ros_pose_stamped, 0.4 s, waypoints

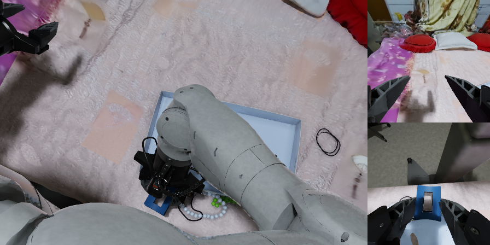R 153 -147 81, -46 6 -89, 12 99 1, 47. L 369 210 239, 82 -9 -56, -11 -99 0, 79. Camera 56 -235 942, 29 12 -95, 37 -93 0
right_pose: {position: {x: 0.1535, y: -0.1472, z: 0.0809}, orientation: {x: -0.055, y: -0.969, z: -0.017, w: 0.239}}
right_gripper: {position: 0.0470}
left_pose: {position: {x: 0.3691, y: 0.2098, z: 0.2391}, orientation: {x: 0.881, y: -0.050, z: 0.469, w: 0.027}}
left_gripper: {position: 0.0788}

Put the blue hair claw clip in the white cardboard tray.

right_pose: {position: {x: 0.2095, y: -0.1690, z: 0.0842}, orientation: {x: -0.295, y: -0.926, z: -0.076, w: 0.224}}
right_gripper: {position: 0.0405}
